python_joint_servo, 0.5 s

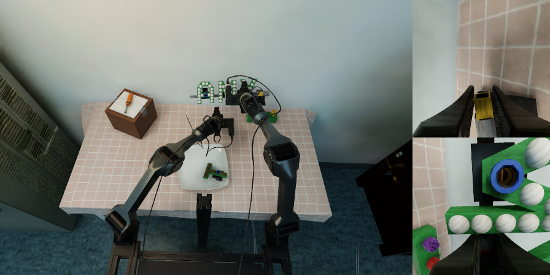R joints 16 120 -102 -25 24 -61, 587 -169 201, 81 5 -58, 58 6 81, 12. L joints -38 149 -129 27 30 35, 550 -81 49, 71 -24 -66, -69 -5 -72, 20. Camera -190 -1 1019, 54 -1 -84, 1 -100 2
right.servo_j([0.276, 2.099, -1.786, -0.430, 0.425, -1.072])
right.gripper.move(0.012)
left.servo_j([-0.656, 2.592, -2.246, 0.472, 0.528, 0.611])
left.gripper.move(0.020)

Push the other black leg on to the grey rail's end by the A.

right.gripper.move(0.000)
left.servo_j([-0.655, 2.589, -2.239, 0.476, 0.522, 0.605])
left.gripper.move(0.000)
